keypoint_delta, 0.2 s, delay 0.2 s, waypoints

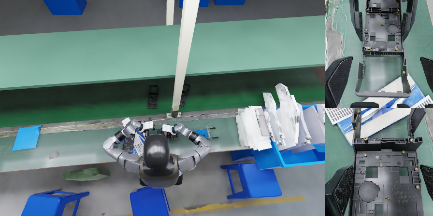R -9 1065 346, -75 66 -1, 1 1 100, 75. L -68 1003 343, 70 71 -2, 0 -2 -100, 81. Camera 1131, -1 88 47, 100 1 0

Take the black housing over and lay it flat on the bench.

R500497501499501518500501485 L501502501501499495500500504
